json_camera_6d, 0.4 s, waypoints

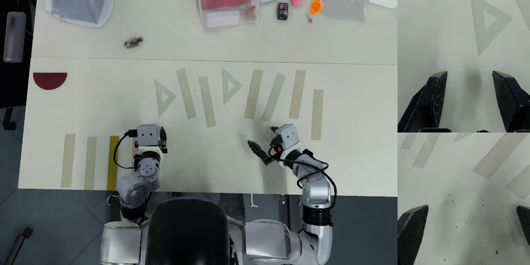R 182 10 822, -54 -50 67, 83 -44 35, 84. L -130 -6 825, -5 -67 74, 100 -4 2, 44. Camera 857, 2 -14 -99
{"right": {"position": [0.182, 0.010, 0.822], "rotation": [-0.120, -0.746, -0.655, 0.831, -0.436, 0.346], "gripper": 0.084}, "left": {"position": [-0.130, -0.006, 0.825], "rotation": [-0.019, -0.745, -0.667, 0.999, -0.045, 0.021], "gripper": 0.044}}

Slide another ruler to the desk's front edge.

{"right": {"position": [0.182, 0.010, 0.821], "rotation": [-0.119, -0.746, -0.655, 0.831, -0.436, 0.346], "gripper": 0.084}, "left": {"position": [-0.094, -0.064, 0.831], "rotation": [-0.072, -0.767, -0.637, 0.992, -0.121, 0.034], "gripper": 0.045}}
